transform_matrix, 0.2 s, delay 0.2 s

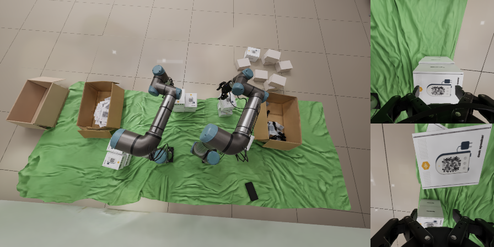R 567 -274 288, -2 41 -91, -100 -7 0, 88. L 564 129 287, -4 -25 -97, 100 2 -4, 88. Camera 73 9 1205, 23 1 -97, 2 -100 -1
right matrix: 0.066 -0.998 -0.024 0.567 -0.911 -0.070 0.407 -0.274 -0.407 -0.005 -0.913 0.288; gripper: 0.088
left matrix: -0.030 0.999 -0.036 0.564 0.967 0.020 -0.253 0.129 -0.252 -0.042 -0.967 0.287; gripper: 0.088

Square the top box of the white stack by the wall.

right matrix: 0.111 -0.993 -0.050 0.564 -0.906 -0.122 0.404 -0.367 -0.407 0.001 -0.913 0.288
left matrix: -0.134 0.984 -0.113 0.544 0.938 0.090 -0.335 -0.064 -0.319 -0.151 -0.935 0.284
